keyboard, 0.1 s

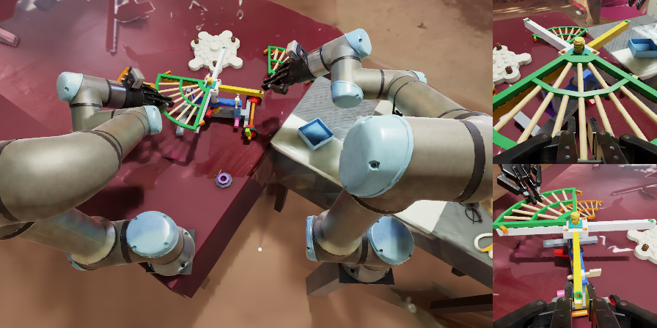R 58 742 687, -73 65 19, 24 0 97, 17. L -266 782 650, 62 68 40, 52 3 -85, 17. Camera 975, -1 88 47, 100 1 0

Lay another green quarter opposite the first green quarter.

L> a1 f1 x17
